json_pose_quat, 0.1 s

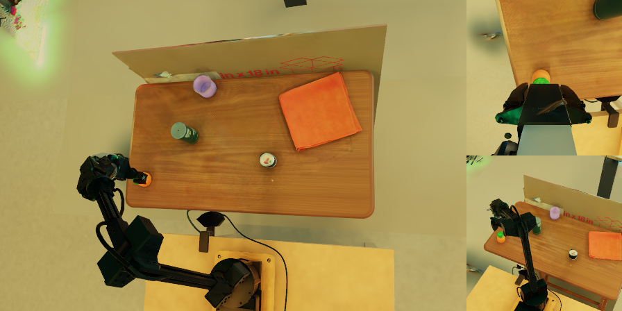R 222 266 70, -3 0 -100, -14 -99 0, 47. Camera 145 -252 879, 15 31 -94, 4 -95 -30
{"arm": {"position": [0.222, 0.266, 0.070], "rotation": [0.001, 0.998, -0.069, -0.013], "gripper": 0.047}}

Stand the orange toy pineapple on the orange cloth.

{"arm": {"position": [0.221, 0.270, 0.069], "rotation": [-0.001, 0.998, -0.061, -0.008]}}
